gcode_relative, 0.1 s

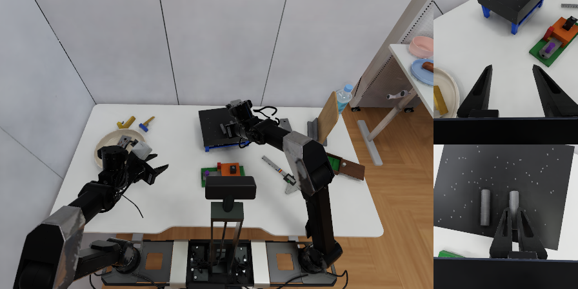R 447 -55 112, 66 24 -72, 34 -94 1, 11. L 264 207 152, 65 -57 -50, -66 -75 -1, 58. Camera -133 22 853, 56 -1 -83, 0 -100 1

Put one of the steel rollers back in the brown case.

T1 G91 G1 X-4.9 Y-14.0 Z1.9 A-0.2 B0.3 C-1.7 S0.0
T2 G91 G1 X0.0 Y0.0 Z0.0 A0.0 B0.0 C0.0 S59.1
